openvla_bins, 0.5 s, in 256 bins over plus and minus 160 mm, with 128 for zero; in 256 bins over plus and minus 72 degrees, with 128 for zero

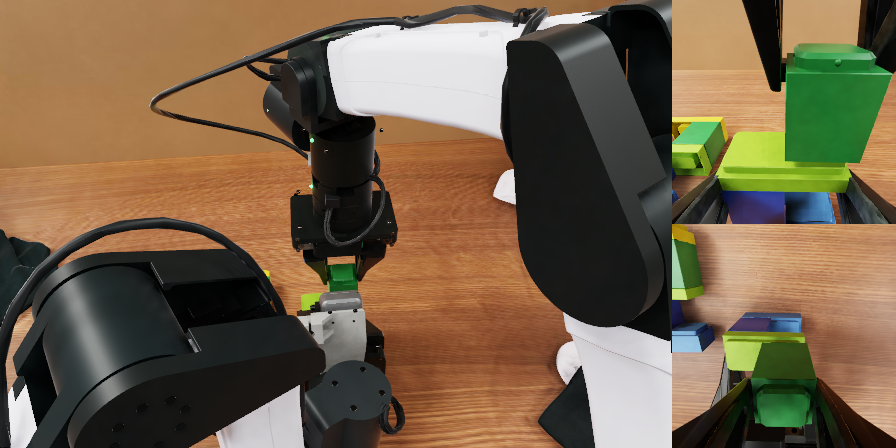R 7 54 585, 1 73 68, 100 -6 5, 30. L -7 110 618, -9 -60 80, 100 -8 5, 61. Camera 543, -3 -75 -66

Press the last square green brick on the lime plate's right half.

129 136 134 125 129 127 53 128 128 128 128 128 128 138
